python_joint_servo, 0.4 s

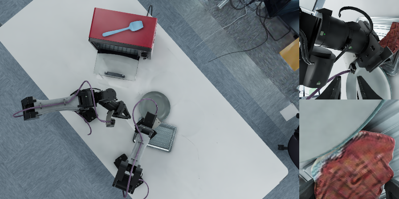R joints 33 95 48 -42 0 27, 216 -89 19, 1 0 -100, 11 -99 0, 66. L joints -25 48 31 -20 41 89, 184 21 197, 26 -85 -46, -56 26 -79, 15. Camera 286 -36 1358, 3 6 -100, 81 -58 0
right.servo_j([0.577, 1.665, 0.838, -0.730, 0.001, 0.467])
right.gripper.move(0.066)
left.servo_j([-0.433, 0.845, 0.539, -0.350, 0.718, 1.559])
left.gripper.move(0.015)

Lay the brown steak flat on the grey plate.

right.servo_j([0.574, 1.589, 0.917, -0.910, -0.003, 0.472])
right.gripper.move(0.026)
